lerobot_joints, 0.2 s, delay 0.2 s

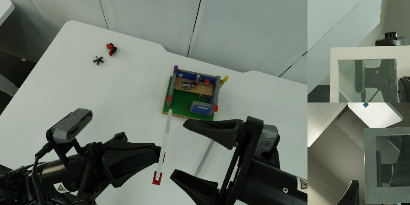R joints 18 70 -63 75 61 46, 226 -32 430, 15 96 -23, -71 -6 -71, 88. L joints -44 66 -27 19 -57 -64, 207 23 434, 45 -83 34, -70 -9 71, 7. Camera 164 -1 733, 38 13 -92, 31 -95 0
{"right_j1.pos": 18.1, "right_j2.pos": 70.5, "right_j3.pos": -62.6, "right_j4.pos": 75.0, "right_j5.pos": 61.0, "right_j6.pos": 46.1, "right_grip.pos": 88, "left_j1.pos": -44.4, "left_j2.pos": 66.2, "left_j3.pos": -27.4, "left_j4.pos": 19.1, "left_j5.pos": -57.3, "left_j6.pos": -64.4, "left_grip.pos": 7}

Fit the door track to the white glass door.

{"right_j1.pos": 17.1, "right_j2.pos": 71.0, "right_j3.pos": -62.3, "right_j4.pos": 73.3, "right_j5.pos": 60.9, "right_j6.pos": 42.7, "right_grip.pos": 48, "left_j1.pos": -44.0, "left_j2.pos": 64.2, "left_j3.pos": -28.1, "left_j4.pos": 18.7, "left_j5.pos": -53.4, "left_j6.pos": -63.9, "left_grip.pos": 0}
